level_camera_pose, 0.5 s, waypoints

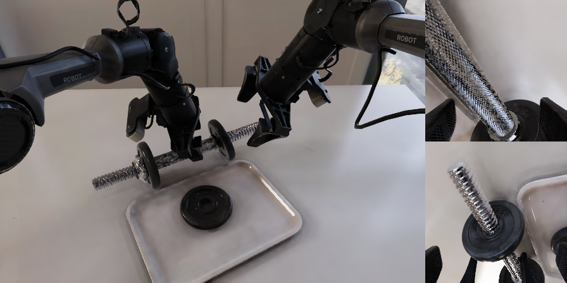R 64 342 480, -46 87 20, 12 28 -95, 100. L -43 394 480, 25 94 23, -7 -22 97, 71. Camera 460, -1 64 77, 100 2 0
R516586370454587520512528405100 L489599370525594523493478597071

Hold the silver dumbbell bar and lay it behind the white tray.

R516586370455587520512528405100 L491603372526593525494475597071
